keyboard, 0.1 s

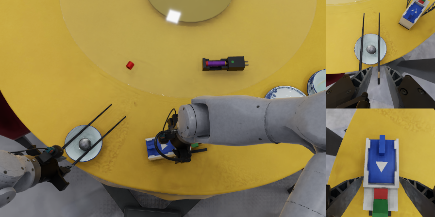R 31 907 181, -24 97 -4, -18 0 98, 78. L -274 841 112, 26 93 26, 71 0 -70, 29. Camera 940, 0 95 31, 100 0 0

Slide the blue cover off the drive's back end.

R> d2 j2 x1
